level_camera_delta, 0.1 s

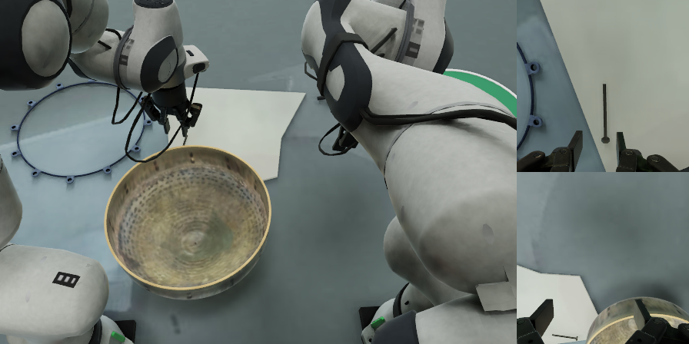R 154 651 553, -17 98 4, -4 3 -100, 86. L -189 831 705, -1 100 -1, 98 1 -18, 40. Camera 923, 1 82 57, 100 -1 0

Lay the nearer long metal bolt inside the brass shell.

R501505502497499501501 L500502505501498499501
